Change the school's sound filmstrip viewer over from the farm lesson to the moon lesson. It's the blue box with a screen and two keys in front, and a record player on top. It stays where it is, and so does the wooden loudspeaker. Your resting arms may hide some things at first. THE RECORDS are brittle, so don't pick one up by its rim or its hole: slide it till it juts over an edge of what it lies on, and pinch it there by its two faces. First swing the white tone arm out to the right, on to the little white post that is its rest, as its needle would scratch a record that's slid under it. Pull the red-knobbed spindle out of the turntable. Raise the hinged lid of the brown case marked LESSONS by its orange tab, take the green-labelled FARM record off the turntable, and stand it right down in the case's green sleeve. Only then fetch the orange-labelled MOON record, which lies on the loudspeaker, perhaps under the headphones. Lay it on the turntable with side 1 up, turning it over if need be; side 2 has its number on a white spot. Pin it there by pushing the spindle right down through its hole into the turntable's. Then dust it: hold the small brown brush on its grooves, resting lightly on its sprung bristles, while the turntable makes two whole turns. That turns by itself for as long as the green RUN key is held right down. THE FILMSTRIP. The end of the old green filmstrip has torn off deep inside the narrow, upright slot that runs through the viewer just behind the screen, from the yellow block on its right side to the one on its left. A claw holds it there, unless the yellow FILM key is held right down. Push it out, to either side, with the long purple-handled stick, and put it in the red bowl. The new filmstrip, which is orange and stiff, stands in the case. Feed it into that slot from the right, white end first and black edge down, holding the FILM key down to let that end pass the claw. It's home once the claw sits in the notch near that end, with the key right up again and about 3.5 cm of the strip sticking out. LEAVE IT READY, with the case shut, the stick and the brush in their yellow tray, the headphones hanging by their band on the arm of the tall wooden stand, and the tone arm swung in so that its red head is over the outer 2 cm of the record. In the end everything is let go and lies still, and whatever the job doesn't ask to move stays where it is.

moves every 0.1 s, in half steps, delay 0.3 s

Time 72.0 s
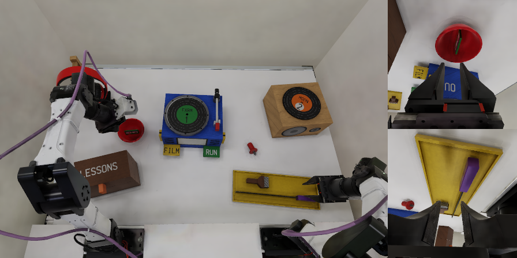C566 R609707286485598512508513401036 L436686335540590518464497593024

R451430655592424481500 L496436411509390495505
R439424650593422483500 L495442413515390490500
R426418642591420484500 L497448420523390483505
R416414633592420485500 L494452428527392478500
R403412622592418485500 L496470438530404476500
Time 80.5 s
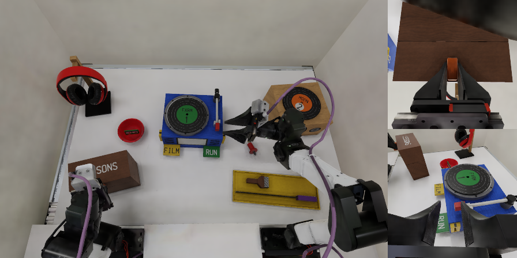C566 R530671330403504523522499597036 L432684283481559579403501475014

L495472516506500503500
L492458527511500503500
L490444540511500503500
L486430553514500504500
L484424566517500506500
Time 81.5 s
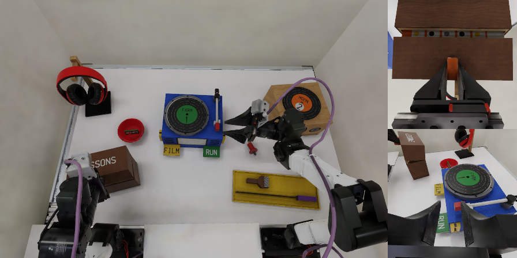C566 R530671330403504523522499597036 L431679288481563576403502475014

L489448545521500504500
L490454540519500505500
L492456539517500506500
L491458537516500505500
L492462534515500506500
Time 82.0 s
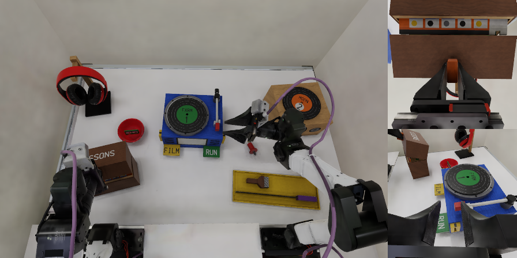C566 R530671330403504523522499597036 L429675293481561577403502475014

L494466531514500504500
L495472524512500505500
L496478518511500503500
L496482518508500502500
L498484517508500502500
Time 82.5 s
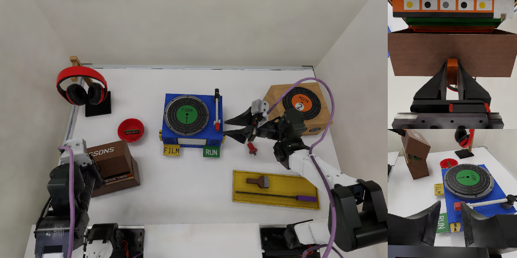C566 R530671330403504523522499597036 L429672296480558579403502475014

L497486515506500503500
L499490510
L500492504
L500494500
L502496499
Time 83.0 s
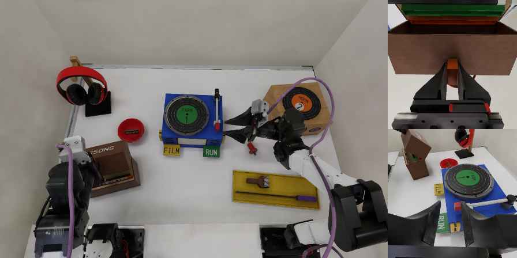C566 R530671330403504523522499597036 L428670298480555581403501475014

L502496499
L502496499
L499496498
L499496498
L499496498
L499496498
L499496498
L499496498
L498496501499500498490
L497496504496500497490
L495494512488500495490
L496492518483502494490
L495494524477502492490
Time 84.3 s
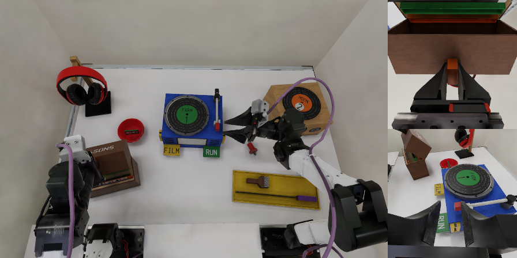C566 R530671330403504523522499597036 L428670299479555581403501475014

L495494524477502492490
L495494524477502492490
L495496524477502492490
L495496524476502490490
L496498523476502490490
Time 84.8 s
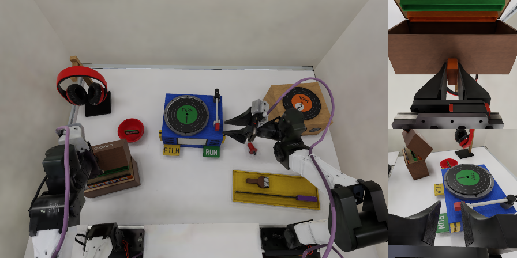C566 R530671330403504523522499597036 L427669302481566572403500474014

L496500523475502491490
L496504523475502491490
L496504523475502491490
L496506523475502491490
L496506523475502491490
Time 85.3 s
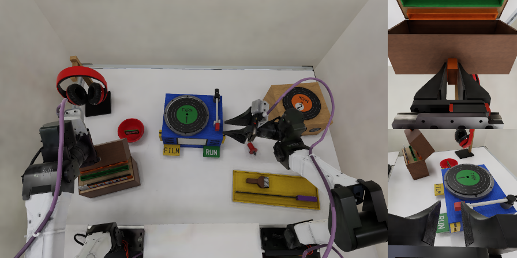C566 R530671330403504523522499597036 L426669308485579559403500474014

L496508521475502491490
L496508521474502490490
L496510521474500490490
L497510520474500490490
L496510518474500490490
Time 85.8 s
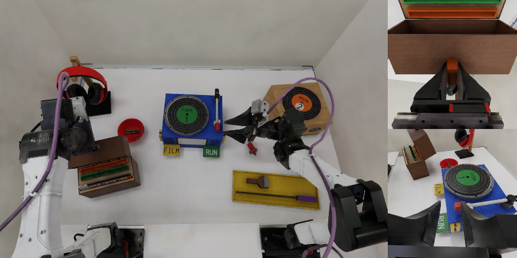C566 R530671330403504523522499597036 L425670313488589544403500474014

L495512516474498490490
L495514516474498490490
L496514514474496490490
L497512511475496491490
L498512505479496491490
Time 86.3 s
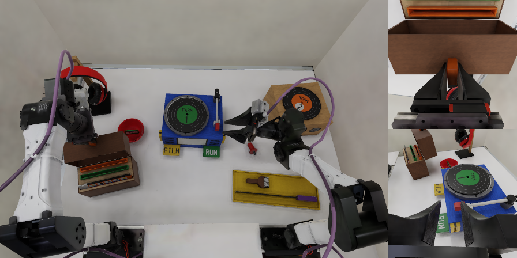C566 R530671330403504523522499597036 L423672318493596527403500476014

L497510504480496493490
L497510504480494493490
L497510504482494492490
L497508499484494493490
L498506497487494493490
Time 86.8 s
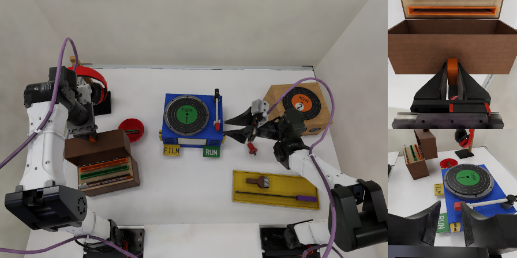C566 R530671330403504523522499597036 L423674321497599514403500477014

L499504494490494494490
L499504494493494495490
L500502491495494496490
L500502491495494496490
L500502491495494496490
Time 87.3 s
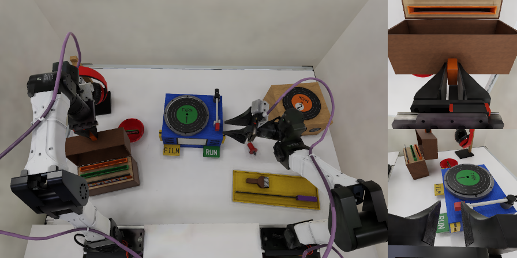C566 R530671330403504523522499597036 L422675323498600506403500477014

L500502491495494496490
L500502491495494496490
L500502491495494496490
L501502490495494496490
L502502492495496496490
L504502491496496497490
L504502491
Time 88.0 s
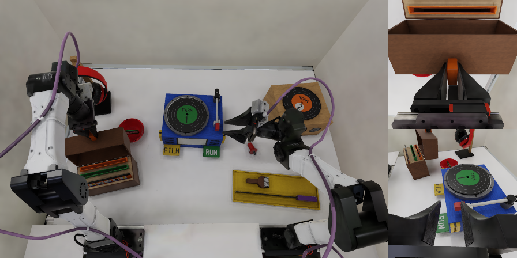C566 R530671330403504523522499597036 L422675323499600506403500476014

L504502491
L504502491
L504502491495498498518
L504502491495498498518
L502502492496500497517
L503502494
L504502495497506499500
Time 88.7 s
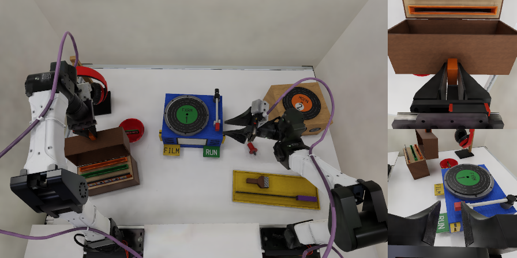C566 R530671330403504523522499597036 L421675323499600506404501473022

L503502496497506499500
L503502496498506501500
L503498496503506501500
L503494494505506502500
L507482487514504504500
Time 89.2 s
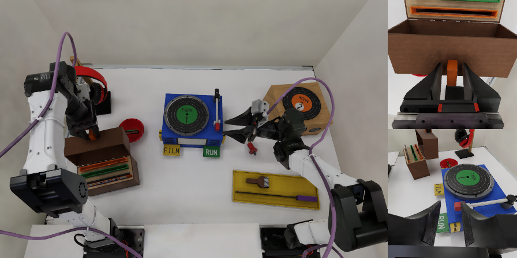C566 R530671330403504523522499597036 L422675323499600505404501471031

L509470479522504506500
L522452481533508509500
L527436492543510511500
L547432527548514512500
L558438555546518513500
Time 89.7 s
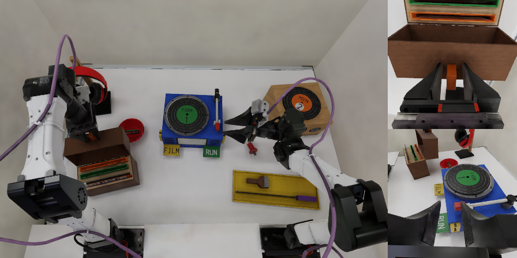C566 R530671330403504523522499597036 L422674319499600508404501472031

L569458595539516513500
L573470624535512513500
L578474644535508513500
L585486649534506511500
L594492640532504508500
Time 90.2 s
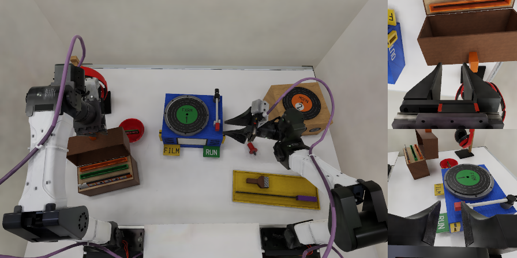C566 R530671330403504523522499597036 L433663323497595530401502485031

L602490633533502507500
L612490623534500504500
L619492615535500501500
L628498603534502499500
L633500595536500498500
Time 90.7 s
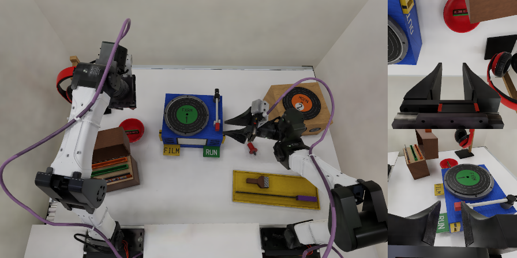C566 R530671330403504523522499597036 L453664347497591542400498496031

L639502585535500497500
L643502576536500494500
L634504568535500492500
L622506558532498491500
L586506553527496492500
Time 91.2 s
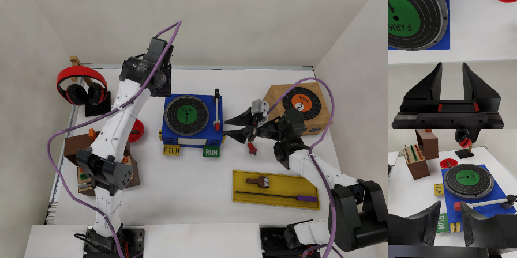C566 R530671330403504523522499597036 L479669362500584554400498503031

L559504549526492493500
L528506542521492493500
L514508538519492494500
L507514533516492496500
L507494533519492494500
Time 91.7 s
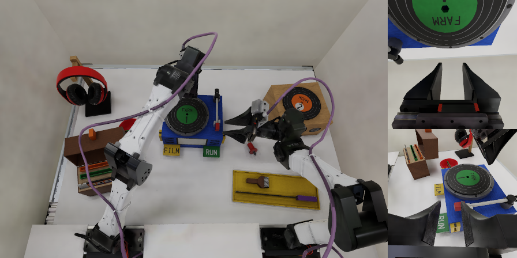C566 R530671330403504523522499597036 L499675367505580560400500508031

L508468535523492492500
L506464531523492492500
L503458526521492493500
L500460521519492494500
L499456519519494494500
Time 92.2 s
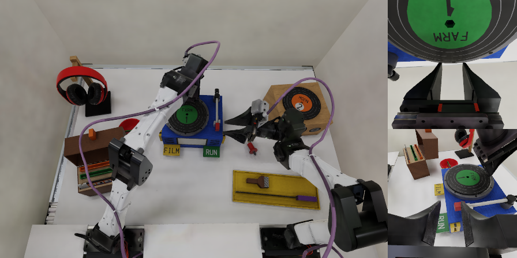C566 R530671330403504523522499597036 L500685370503580559400499507031

L499454519518494495500
L498450517518494495500
L498448517518494495500
L500448516517494493500
L500454512515494494500
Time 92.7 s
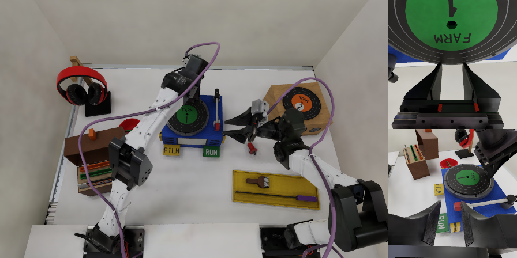C566 R530671330403504523522499597036 L501686370503580560400499507031

L500470509509496495500
L500492504
L501510502
L502516499
L500514500
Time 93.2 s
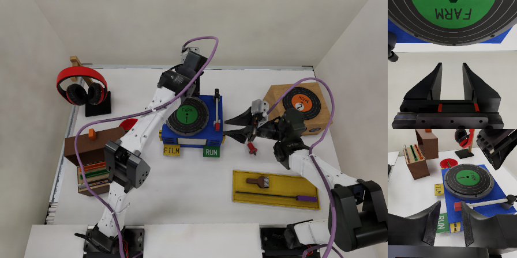C566 R530671330403504523522499597036 L500678373504574567400501504031

L500514500
L502514499
L502514499
L500516500
L500516500
L500516500
L501514497
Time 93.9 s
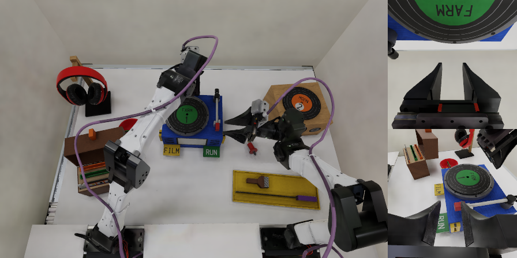C566 R530671330403504523522499597036 L500678373504574568400502504031

L498508497
L499502498
hold
hold
L499502498
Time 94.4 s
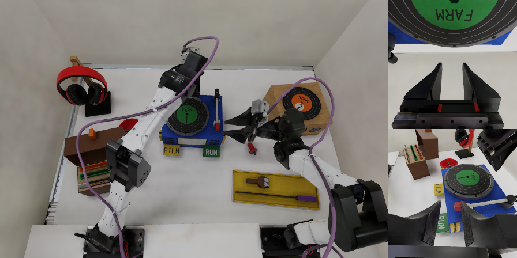C566 R530671330403504523522499597036 L501680373503575566400501504031

L500506500
L500512500
L500520500
L500526500
L501520502
L502506503507500496500
L504496507509500495500
L503492501509500495500
L503498501507500496500
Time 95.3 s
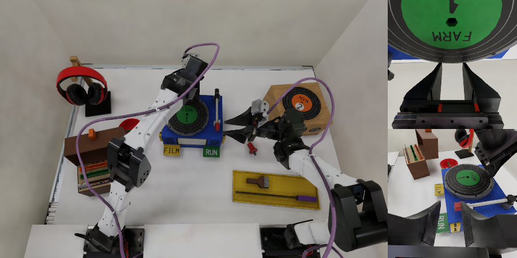C566 R530671330403504523522499597036 L500687372502577563400499504031

L501504497
L499510498
L500516496
L500522496
L499522494
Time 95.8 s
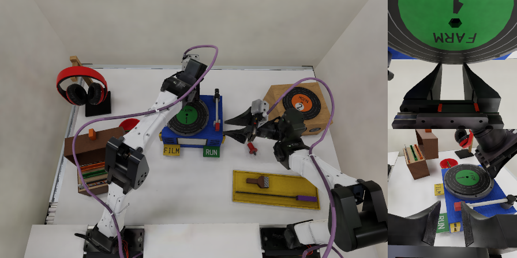C566 R530671330403504523522499597036 L501688373503575566400501504031

L498526492
L499526489
L497526486495502503500
L497526483493502504500
L496528480493502504500
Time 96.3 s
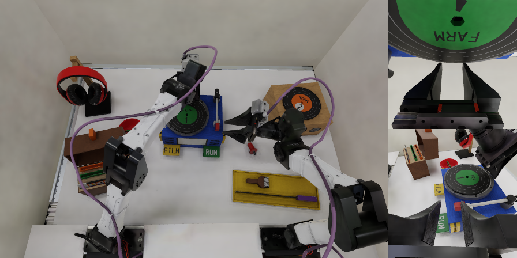C566 R530671330403504523522499597036 L501687374504573569400503504031

L496528477491502505500
L496528472491502505500
L496528468491502505500
L495530462491502505500
L495530457490502506500
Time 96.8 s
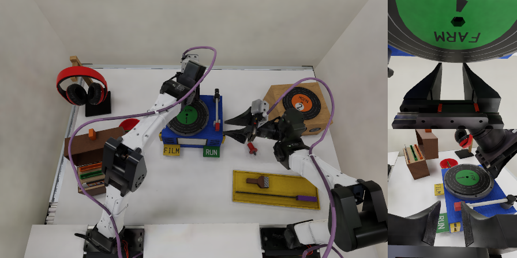C566 R530671330403504523522499597036 L501687374505572570400503504031

L492530452488500507500
L491530450486500508500
L493530447486500508500
L494530444486500508500
L496530443486502508500
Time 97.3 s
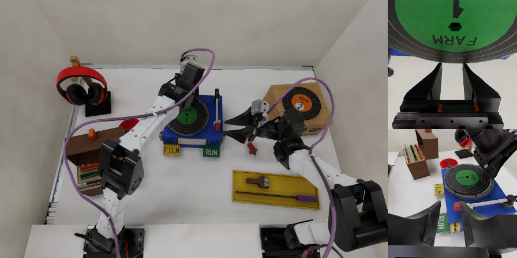C566 R530671330403504523522499597036 L500687373505570571400504504031

L497530440486502508500
L499530441485502506500
L499528441485502506500
L499528441485502506500
L499528445486502508500
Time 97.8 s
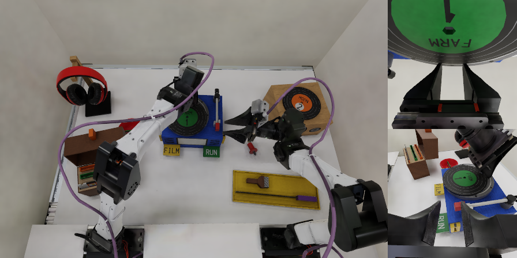C566 R530671330403504523522499597036 L499687369505570571400504503031

L499528445486502508500
L499526445488502507500
L500526447487504505500
L500526450487504505500
L501526456487504505500
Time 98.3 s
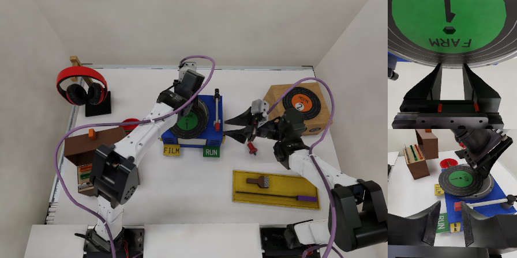C566 R530671330403504523522499597036 L499687366504570571400504502031

L501526461488504507500
L501526461488504507500
L501524461488504507500
L501526461488504507500
L501524465487504505500
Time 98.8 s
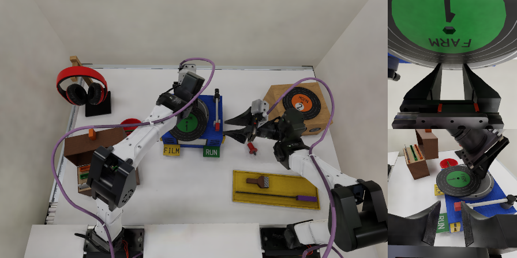C566 R530671330403504523522499597036 L499687364504570571400504502031

L499524473489502504500
L496524480489502504500
L497520483490500503500
L497520483490500503500
L497520486490500503500
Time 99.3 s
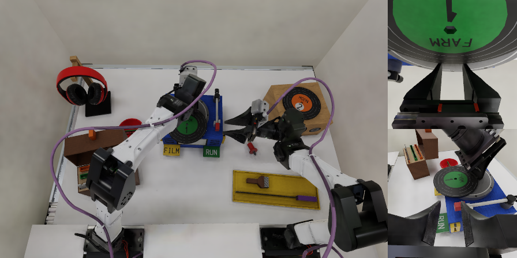C566 R530671330403504523522499597036 L499687362504571570400503503031

L497520486491502505500
L498520488493502504500
L498520488493502504500
L499520489493502504500
L497518490493502504500
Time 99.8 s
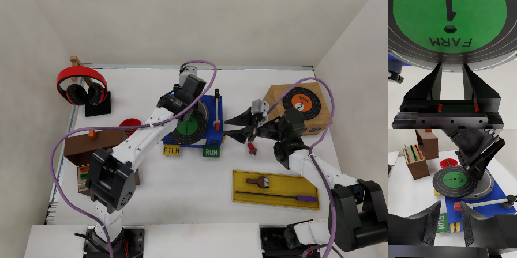C566 R530671330403504523522499597036 L499687361504571570400503503031

L497518490493500504500
L498518492493502504500
L498518492493500504500
L497518490493500504500
L498518492493502504500
L498518492493502504500
L497518495493502504500
L498518497493502504500
L497518504493502504500
L499518510493502504500
L498518517493502504500
L499516528
L501516534
L502514540
L504508541
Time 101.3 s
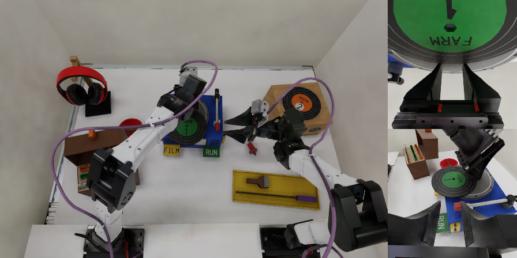C566 R530671330403504523522499597036 L499688360503573568400502503031

L505500545
L503488546
L501476547508500498500
L499460544510500497500
L498446542512500498500
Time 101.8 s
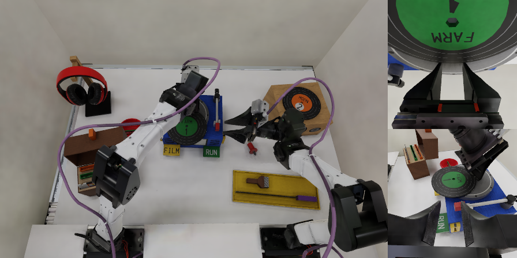C566 R530671330403504523522499597036 L500688361502577564400500504031

L499420530516500496500
L497394520519500497500
L505374502528508501500
L513362486535516506500
L522364465545532519500
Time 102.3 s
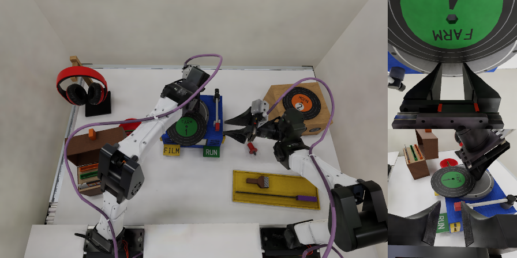C566 R530671330403504523522499597036 L500687359501581558400498505031

L527362450554544527500
L522368449560550533500
L519376460564552533500
L510386469569550533500
L505394472569548533500
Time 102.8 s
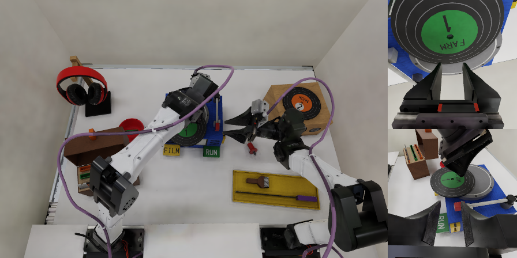C566 R530671330403504523522499597036 L502679343501581558404485523031

L500398470569544530500
L500396470570542527500
L495400475571540525500
L496402480573538524500
L503406498577534524500
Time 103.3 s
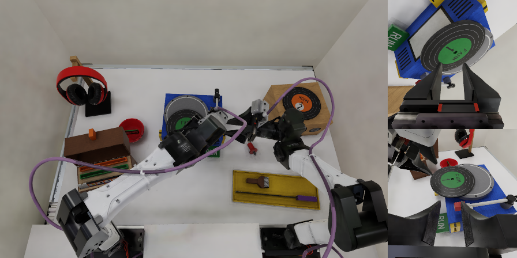C566 R530671330403504523522499597036 L500676323505572569429454553031

L514410513582532521500
L525424525585528521500
L529434527585522521500
L528450521584518524500
L524462514583512525500
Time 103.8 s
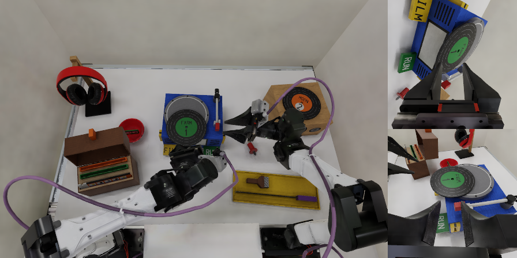C566 R530671330403504523522499597036 L496677311513555582466424556031

L517476509575506520500
L506490503570502518500
L504484507562496504500
L504472511556494490500
L505460518549490477500
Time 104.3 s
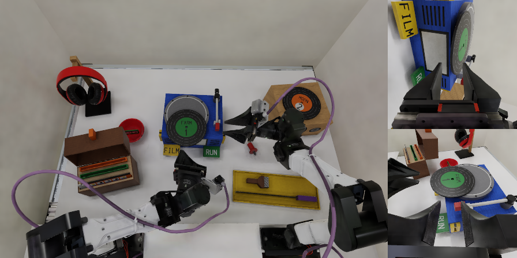C566 R530671330403504523522499597036 L497687310519535592503406535031

L507452521543490467500
L509440520538490461500
L509428520533490456500
L505420518529488457500
L503426517523488462500
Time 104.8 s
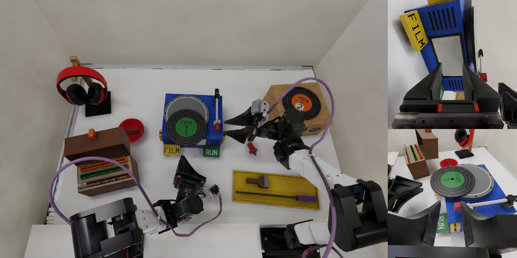C566 R530671330403504523522499597036 L497698309520523595520404519031

L499434514518488467500
L499440514517488470500
L498440513516488471500
L498442513516488471500
L500446512515490473500
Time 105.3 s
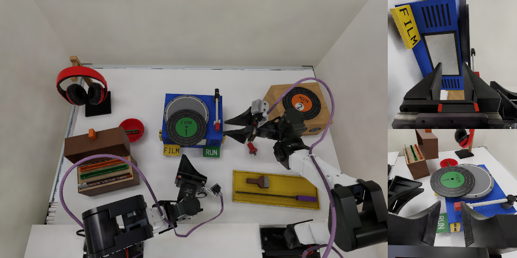C566 R530671330403504523522499597036 L498696310522516596514402513031

L506450510514492472500
L508456510511496475500
L508466507509498479500
L503478505506500485500
L502488503504500491500
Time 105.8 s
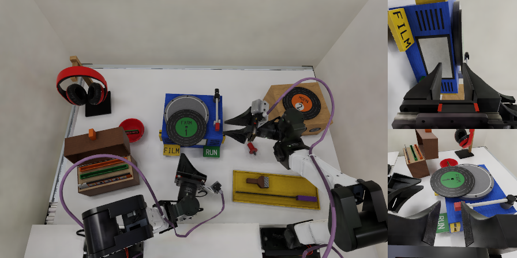C566 R530671330403504523522499597036 L498692311518511598509401509031

L502494503
hold
hold
L502506499
L502506499
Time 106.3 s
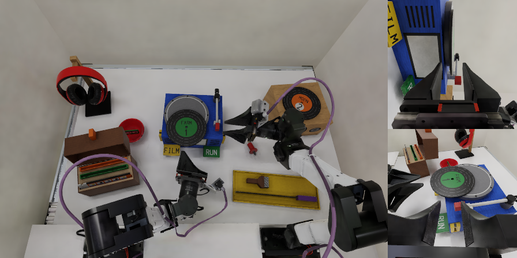C566 R530671330403504523522499597036 L498688311518506598501400506031

L502506499
L502506499
L502506499
L502506499
L502506499
L502504499
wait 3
L500502504
L501502511
L504502523
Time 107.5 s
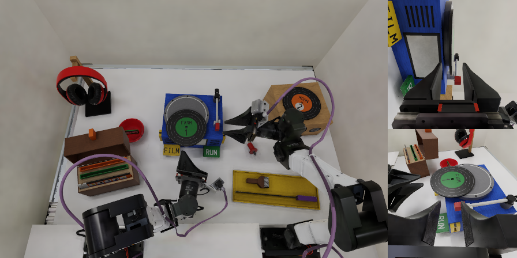C566 R530671330403504523522499597036 L498688311518506598501400506031

L506502536
L509500541
L511500540
L509498525
L510498522
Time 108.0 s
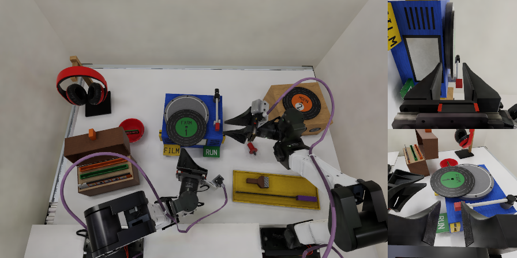C566 R530671330403504523522499597036 L498689315517506598501400506031

L509498520
L509498520
L507500521
L508500518
L506498519
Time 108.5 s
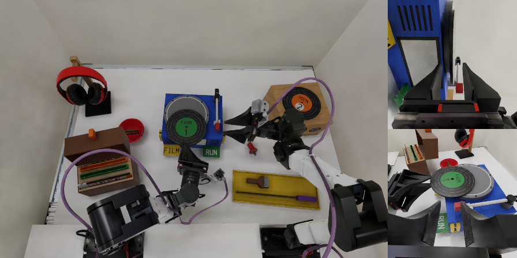C566 R530671330403504523522499597036 L499689320517506598501400506031

L505498518
L504496516
L506498510
L504498507
L502498503
